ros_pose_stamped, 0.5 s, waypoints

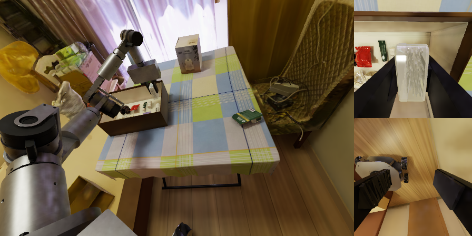R 439 -444 -1, -30 2 -95, 1 -100 -2, 72. L 711 602 97, 0 0 -100, 54 -84 -1, 23. Base. Head 35 55. Camera 292 27 595, 44 51 -74, 50 -82 -27
right_pose: {position: {x: 0.4394, y: -0.4444, z: -0.0013}, orientation: {x: -0.988, y: -0.009, z: 0.152, w: 0.009}}
right_gripper: {position: 0.0719}
left_pose: {position: {x: 0.7107, y: 0.6015, z: 0.0968}, orientation: {x: -0.960, y: -0.280, z: 0.001, w: 0.003}}
left_gripper: {position: 0.0233}
base: {forward: 0.0000, left: 0.0000, turn_left: 0.000}
head: {pan: 0.606, tilt: 0.952}

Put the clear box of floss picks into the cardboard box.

right_pose: {position: {x: 0.4395, y: -0.4442, z: -0.0013}, orientation: {x: -0.988, y: -0.009, z: 0.152, w: 0.009}}
left_pose: {position: {x: 0.7102, y: 0.6016, z: 0.0564}, orientation: {x: -0.960, y: -0.278, z: 0.005, w: 0.005}}
left_gripper: {position: 0.0187}
head: {pan: 0.604, tilt: 0.952}
